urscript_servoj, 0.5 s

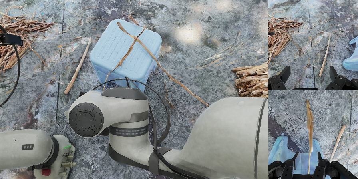R joints 7 -9 69 -134 -22 142 -77, 200 135 246, 41 13 -90, 16 96 21, 45. L joints 6 -63 4 -161 1 126 7, 350 435 395, 48 0 -88, 0 -100 0, 88. Camera 3 0 877, 34 0 -94, 0 -100 0
servoj([0.1143, -0.1571, 1.1959, -2.3348, -0.3867, 2.4724, -1.3505]) # right
rq_move(124) # right
servoj([0.0963, -1.0966, 0.0707, -2.8073, 0.0129, 2.2000, 0.1240]) # left
rq_move(0) # left

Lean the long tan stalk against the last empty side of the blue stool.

servoj([0.1298, -0.1618, 1.1728, -2.3347, -0.3624, 2.4717, -1.3743]) # right
rq_move(125) # right
